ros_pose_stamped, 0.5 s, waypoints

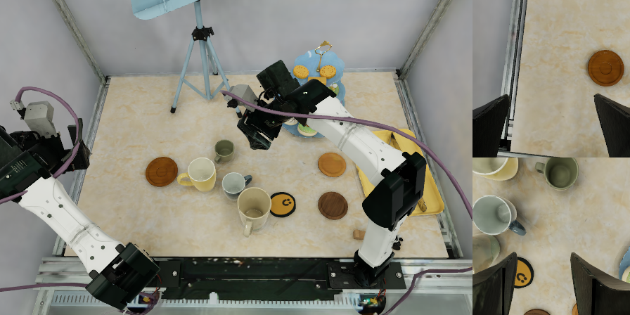R 321 -9 214, 20 57 -80, 93 -36 -2, 54. L 228 446 292, 80 8 -59, 10 -100 1, 89. Camera -160 12 950, 49 4 -87, 1 -100 -4
right_pose: {position: {x: 0.3210, y: -0.0088, z: 0.2142}, orientation: {x: -0.783, y: -0.534, z: -0.258, w: 0.187}}
right_gripper: {position: 0.0539}
left_pose: {position: {x: 0.2275, y: 0.4463, z: 0.2916}, orientation: {x: -0.890, y: -0.046, z: -0.453, w: 0.019}}
left_gripper: {position: 0.0891}

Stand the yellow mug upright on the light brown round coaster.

right_pose: {position: {x: 0.3179, y: 0.1216, z: 0.2052}, orientation: {x: -0.845, y: -0.415, z: -0.302, w: 0.152}}
right_gripper: {position: 0.0441}
left_pose: {position: {x: 0.2275, y: 0.4464, z: 0.2917}, orientation: {x: -0.890, y: -0.046, z: -0.453, w: 0.019}}
left_gripper: {position: 0.0898}
